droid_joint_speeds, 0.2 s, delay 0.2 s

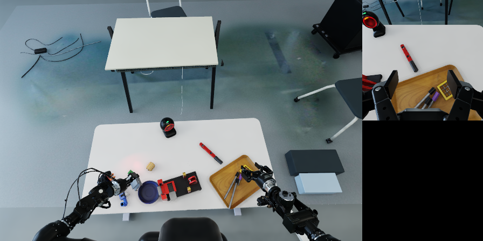R joints 3 -88 56 112 102 -3 -1, 388 -348 250, 76 28 -59, 23 -96 -16, 80. L joints -42 69 -16 -105 22 -10 20, 356 271 140, 46 -40 -80, 50 -62 60, 52. Camera 79 -10 1292, 49 1 -87, -1 -100 -2

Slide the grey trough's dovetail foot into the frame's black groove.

[-0.13, 0.40, -0.22, 0.12, 0.50, -0.18, -0.51, 0.18, -0.09, -0.79, 0.10, 0.71, -0.05, -0.55, -0.62, 0.87]
